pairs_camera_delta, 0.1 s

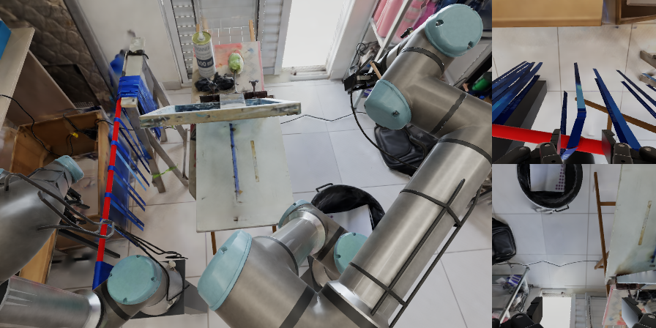R 308 -192 740, -1 3 100, -100 8 -2, 88. L -556 174 990, 36 44 82, -7 -87 49, 50. Camera 989, -3 -49 -87

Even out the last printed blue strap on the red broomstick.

R: grip=+1 | L: position x=+4 y=+9 z=+17 rotation rx=+0.0 ry=+0.1 rz=+0.0 grip=-1
